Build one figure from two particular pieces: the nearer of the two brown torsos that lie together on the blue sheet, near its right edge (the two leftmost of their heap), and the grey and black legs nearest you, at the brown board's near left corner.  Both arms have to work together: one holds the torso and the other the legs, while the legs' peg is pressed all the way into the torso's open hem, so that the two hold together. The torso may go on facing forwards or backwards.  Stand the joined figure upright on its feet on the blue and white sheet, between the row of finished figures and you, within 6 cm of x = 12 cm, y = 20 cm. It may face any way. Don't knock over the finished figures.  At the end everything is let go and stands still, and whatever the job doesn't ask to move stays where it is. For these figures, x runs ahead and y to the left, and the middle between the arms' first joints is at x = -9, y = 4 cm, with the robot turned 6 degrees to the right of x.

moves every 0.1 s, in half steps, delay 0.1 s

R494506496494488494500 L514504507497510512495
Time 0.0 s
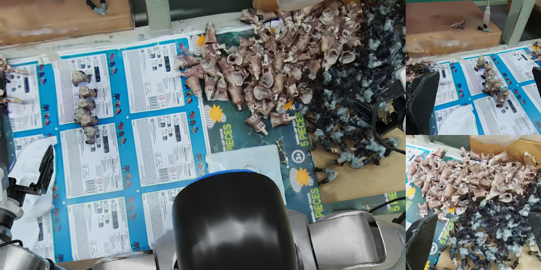C577 R566706318454560565584507553083e582700256 L428707294517526595598494484082e453717232

R489512491487474487500 L527506512495518522495
R479522487479456481489 L547510521490530537489
R473526482473446476489 L559512526487538547491e474478474
R469532478470438474487e531426522 L566514528487546555486e463470476
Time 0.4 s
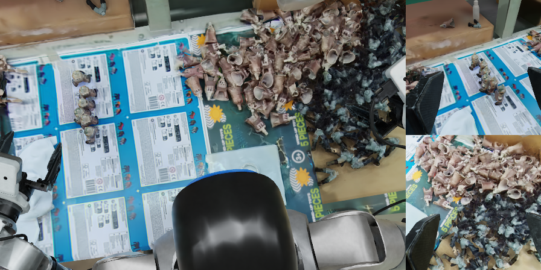C577 R564708317449570551574505567076e585695257 L433708297525533591596507472072e452716231

R469532478468436472492e526418532 L574514531487550555490
R467532476468436474489 L576512533489550553486
R469532478467438476492 L570516530489546555490
R471532476468436474489 L568516530489546555486
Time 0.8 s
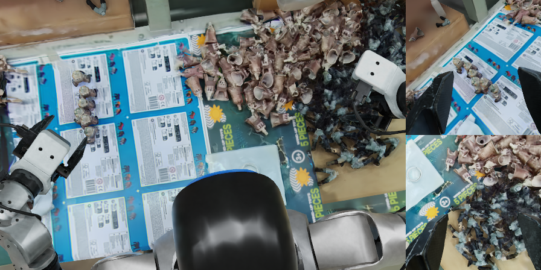C577 R559713313451586516544509589061e589682264 L446711302537551578576532443054e444710230

R475534476466436472492e482448567 L566516530487546557491e445446543
R482546461474442468490e485464549 L564518530487544557487e444438559
R489556445478448467493 L564522528485542555490
R491572417500456470500 L562526528487544551487
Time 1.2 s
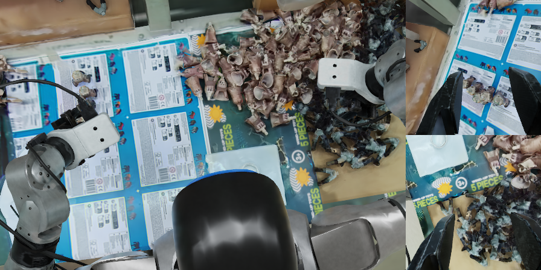C577 R553721306469593480507523597047e587674272 L461713308536571560536549420034e435700241

R493574409524460471500 L556530529487544553491
R494576405533466478500 L552540529487546551500
R484566433543470485500e510496465 L546544533489548551500
R488554467535480492500 L542550533489550549500
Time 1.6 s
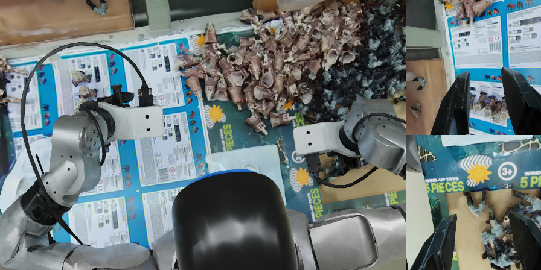C577 R553734289486598484491515599046e589674268 L471716313530583547499549413026e433693256

R495546484520488495500 L542548539491552550500
R500528496510496497500 L540544540493552548500e539472581
R500512500 L539540544495554548500e547466579
R502502504 L540540542495554548500
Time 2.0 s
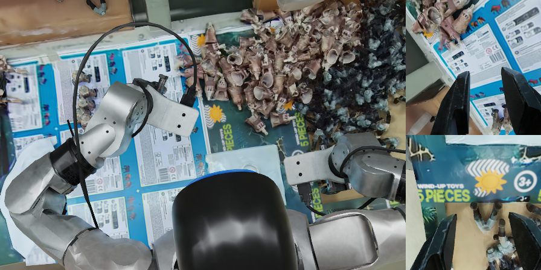C577 R552741285490599494485504599046e589676266 L481725319518593532457537418025e440690271

R498500506 L543540543493554546500
R498498506 L537536546495552548500
R498498504 L539532550497552546500
R498498504 L531532548500546540500
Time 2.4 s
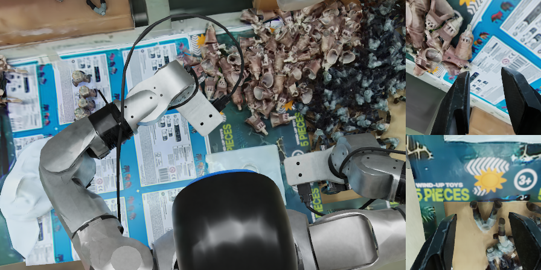C577 R553742285490599495485504599046e589676266 L491733324502597523422516439025e452686283

R498500504 L523532543500538534500e582476533
L510530535501522522500e557486519
L503526524503510512500
L499510516
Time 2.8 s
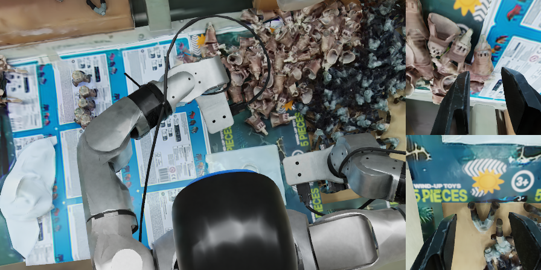C577 R552741286490599496484503599046e589676266 L496741329489597522409499459025e466684289

L501496516
L503488514
L503486514
L505486514
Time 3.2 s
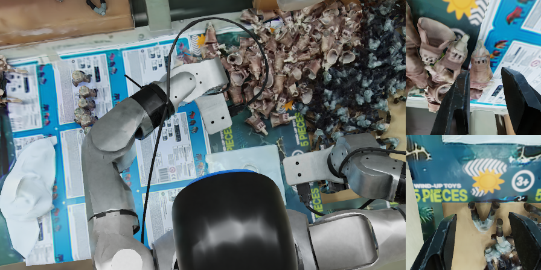C577 R552741286490599496484503599046e589676266 L495744329488597521409497459025e467685289

L503486514
L503486512
L506488508
L502492506
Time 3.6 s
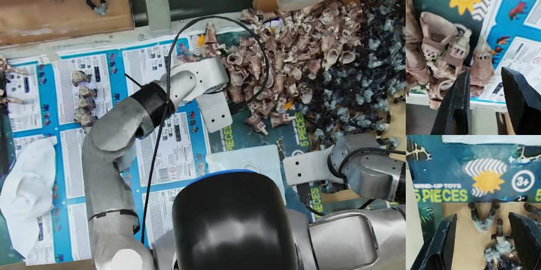C577 R552741286490599496484503599046e589676266 L496743330488597523409498459025e467685289

L500496504
hold
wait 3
R500512504 L498512498500498498500
R498524508504500502500 L494526496
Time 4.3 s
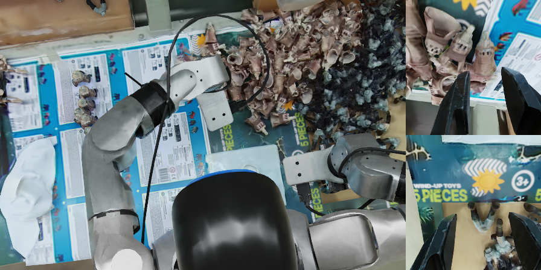C577 R552742286490599496485503599046e589677266 L496742330488597523409499459025e467685289

R500530506 L494534496
R502528502 L492534496
R502524498 L492530496
R502522498 L494526496
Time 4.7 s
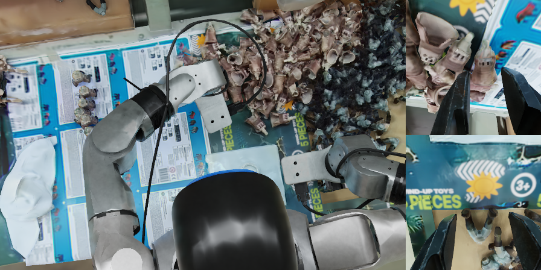C577 R552746287489599497485501599046e589680266 L495746330489596524409500458025e467687289

R500518500 L494524494
R500516500 L492524492
R500510500 L494518492
R500504498 L496512494
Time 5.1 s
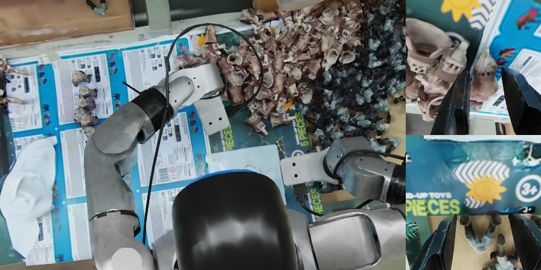C577 R552749287490599497485501599046e588682266 L495749330489596524409501458025e467688288

R500500498500500500460 L496508494498500500474
R498500498500500500460 L496508494498500500474
R498500498500500500465 L498508494498500500479
R498500498500500500466 L498508494498500502479
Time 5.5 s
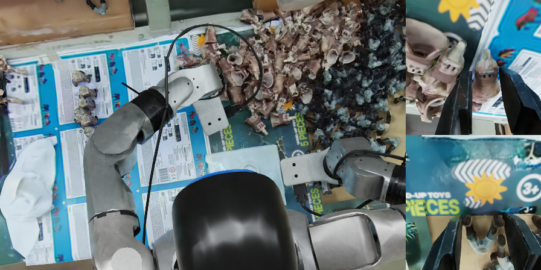C577 R552750287490599498485501599035e588682266 L494749330489596524410501457022e467688288

R498500498500500500466 L498508494498500502479
R492494498 L501506486
R484486497 L505504478
R486470499 L508500474
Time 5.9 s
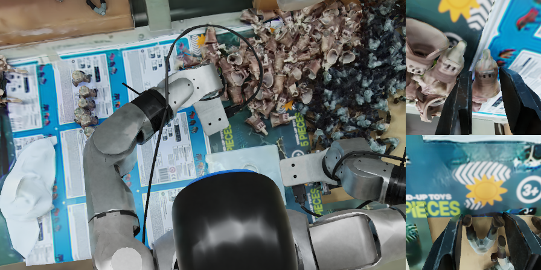C577 R551749287490599498485500599035e588682266 L494749330489596525410501457022e467688288

R492460498 L507496478
R496458498 L507492482
R496472500 L507492490
R498486500 L506484496
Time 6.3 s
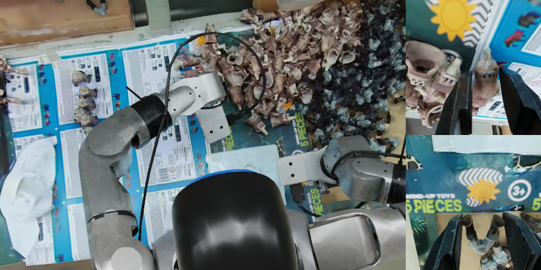C577 R550743287490599499485500599035e588681267 L495749326488596524409499458021e465689287

R500496500 L504478500
L506474500
L508474502
L508474502
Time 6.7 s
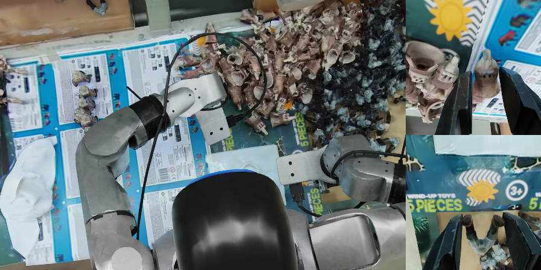C577 R549743287490599499485500599035e588680267 L495747325487596523409498458021e464688287

L506474502
L506474502
L508478502
L508482504
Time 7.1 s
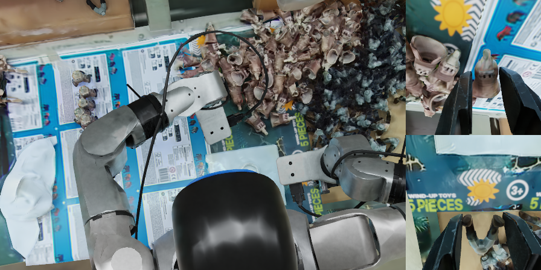C577 R549742287490599498485500599035e588680267 L495745325487596523409498458021e463687288

L506486504
L504488506
L504490506
L504490506
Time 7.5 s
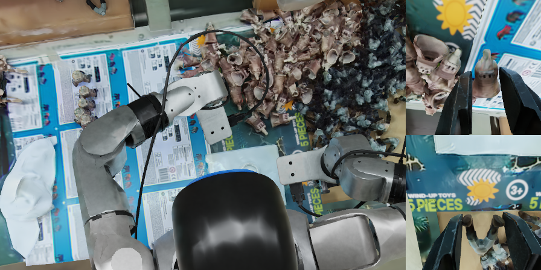C577 R550742287490599498485500599035e588680267 L495744325488596523409499458021e463687288

L504492504
L502496502
hold
hold
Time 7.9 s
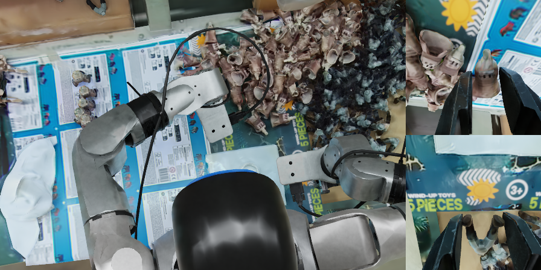C577 R550742287490599498485500599035e588679267 L496743325489596524409500458021e463686288

hold
R494490506504486504490 L498484496495490490490
R489480509509472509490 L495470490489482479490
R481466513515454515490 L495450482482472467490
R471458514519442521490 L499438476476468459490
R463452520523434525490 L500430472471464452490
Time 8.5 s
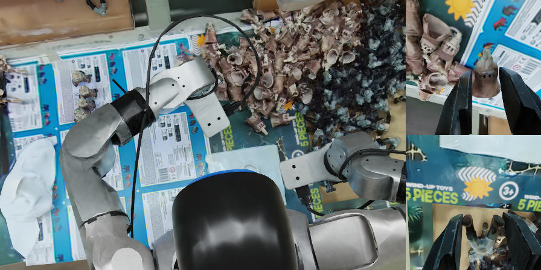C577 R549737288485599503463492593035e588670266 L493735324501599515418509443021e456684286

R459448522524432528490 L502426470471462450490e451472481
R459446522524432530490 L502426468469460448490e453470479
R457446521522432531490 L504426468469460450490
R459448520520434531490 L510436469465464448490
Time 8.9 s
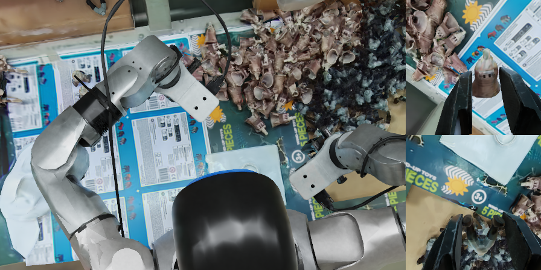C577 R545730292472596508434475571035e585654267 L491724320523597503437517424021e449680283

R463448518522432529490 L510442469463466450490
R473456512525434524490 L512456467459468449490
R471462510527436524490 L512462469457470451490e477500481
R464470506532440528490 L514466469455472451490e479502481
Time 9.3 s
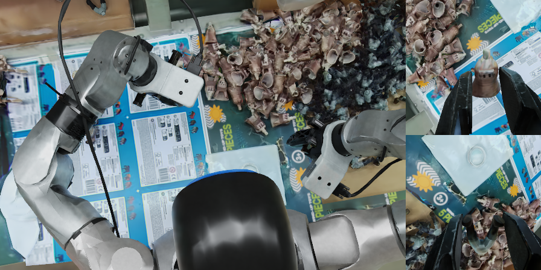C577 R536720295451587505418452530035e583651268 L492714314555583489462512408021e443680278

R460474504536444530490 L512468471455472451490
R456480499540446530490 L514470469453472449490
R452482499540448532490 L512464473455470449490
R452484497540448532490 L512462473455472451490
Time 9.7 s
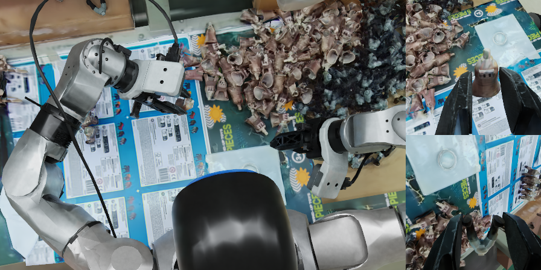C577 R529716294434575504425434494035e587659267 L493710310575563481479496402021e440682274

R454486495540448530490 L512462471457472451490
R456488495540448530490 L512462471457474449490
R456488495540450530490 L512460473457474449490
R454490495538448530490 L514460475457472449490
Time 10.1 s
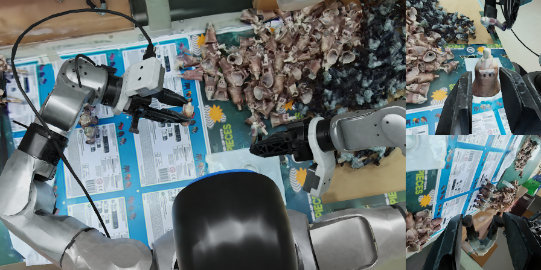C577 R519712293419558496449427455035e588674270 L495705305593534484493474404021e436686268

R452492495538448528490 L514462475457472451490
R448498495535450524490 L519468481459472453490
R446506495531452520490 L525474489462474458490
R454508497525462514490 L522482495472478466490
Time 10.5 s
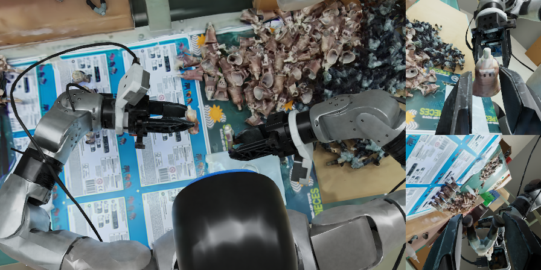C577 R508710291413545480483434427035e583685276 L497701302600504497499451413021e433690261

R462510498517470509490 L520488497479482475490
R480508499510486505490 L514490497489490483490
R492504502504494502490 L508492496494496492490
L504496496
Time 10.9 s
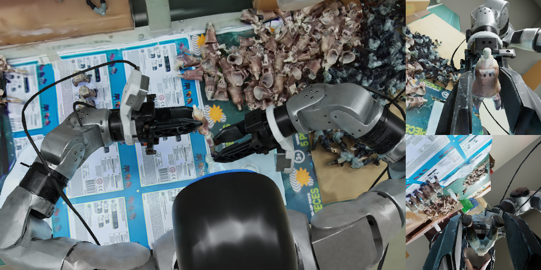C577 R503711291414543471499442418035e578690282 L500699302599492508501441419021e433694257

L502498494
R498498502 L502498494
R498498502 L502500494
R498498502 L500500498
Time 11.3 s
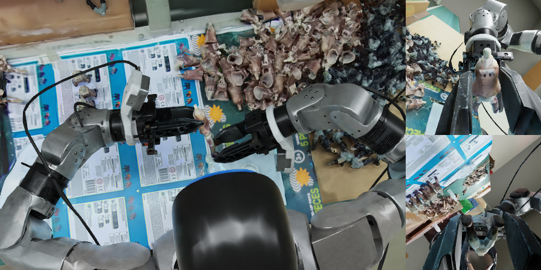C577 R503712291415543471499442418035e578690282 L500699302599491507501441419021e433694257

R498496502
hold
hold
hold
